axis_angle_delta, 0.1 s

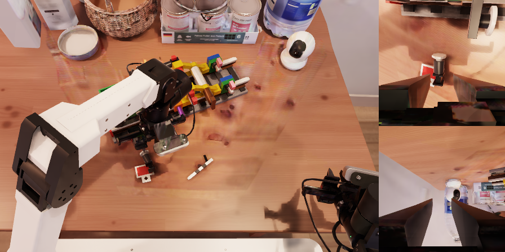R 212 -335 149, 81 -13 -58, 16 99 1, 24. L 299 80 68, -16 14 -98, 46 -87 -20, 31. Camera 3 -4 784, 45 -2 -90, 2 -100 3

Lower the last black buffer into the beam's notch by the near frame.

right position: 0.0 0.0 0.0; rotation: -0.63 0.77 0.09 0.1; gripper: 2.5
left position: -0.7 0.4 -1.0; rotation: 0.35 0.38 -0.86 2.4; gripper: 3.2
